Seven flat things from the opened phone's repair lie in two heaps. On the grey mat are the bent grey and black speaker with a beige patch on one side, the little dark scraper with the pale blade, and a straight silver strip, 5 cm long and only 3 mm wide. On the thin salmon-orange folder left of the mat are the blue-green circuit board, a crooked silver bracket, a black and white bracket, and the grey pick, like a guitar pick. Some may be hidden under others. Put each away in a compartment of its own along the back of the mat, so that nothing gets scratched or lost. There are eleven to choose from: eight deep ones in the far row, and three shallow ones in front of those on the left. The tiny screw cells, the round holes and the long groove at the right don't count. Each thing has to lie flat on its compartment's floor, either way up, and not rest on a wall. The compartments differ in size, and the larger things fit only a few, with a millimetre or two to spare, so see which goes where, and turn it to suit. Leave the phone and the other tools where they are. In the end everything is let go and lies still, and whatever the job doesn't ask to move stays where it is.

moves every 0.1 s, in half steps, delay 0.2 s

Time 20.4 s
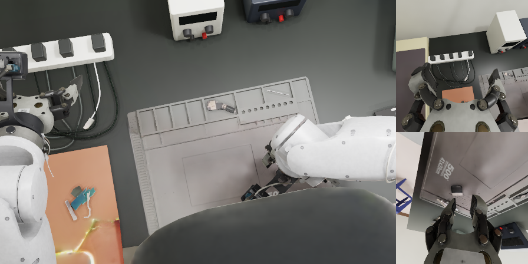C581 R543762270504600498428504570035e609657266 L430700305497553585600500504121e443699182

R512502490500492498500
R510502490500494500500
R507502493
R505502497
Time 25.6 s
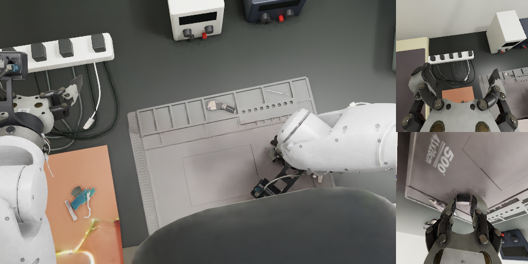C581 R548771274504600498424505565035e603653271 L430700305497553585600500504121e443699182

R500500500500502500488
R500500500500502500493
R500500500500500500495
R500500500500500500495
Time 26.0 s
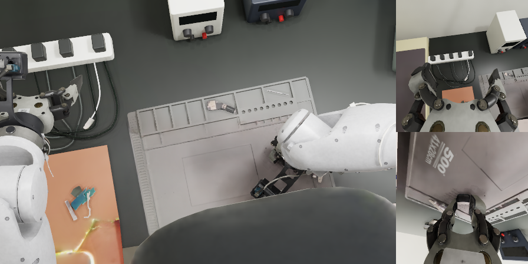C581 R548771274504600498424505565029e603653271 L430700305497553585600500504121e443699182

hold
R500484500500500500506
R500466500
R485462524500512502500
R471464547500526502500
R464474562502530500500
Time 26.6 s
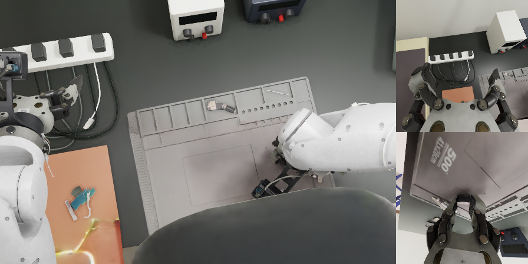C581 R548767274504600497426506567029e604651271 L430700305497553585600500504121e443699182

R459482564504528501500
R459490564502528500500
R460492562502528500500
R460496562502530500500
